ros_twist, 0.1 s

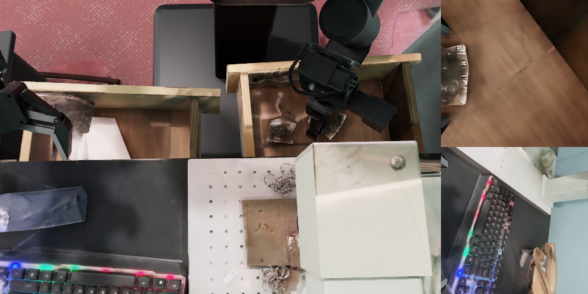R 256 -322 153, 78 23 -58, 27 -96 -2, 107. L 104 172 -181, 19 24 -95, 79 -61 0, 87. Camera 323 -71 694, -19 0 -98, 2 100 0

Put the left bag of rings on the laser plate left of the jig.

right_twist: {linear: {x: 0.000, y: 0.000, z: 0.000}, angular: {x: 0.00, y: 0.00, z: 0.00}}
right_gripper: {position: 0.107}
left_twist: {linear: {x: 0.001, y: -0.007, z: 0.007}, angular: {x: -0.01, y: 0.01, z: 0.02}}
left_gripper: {position: 0.044}
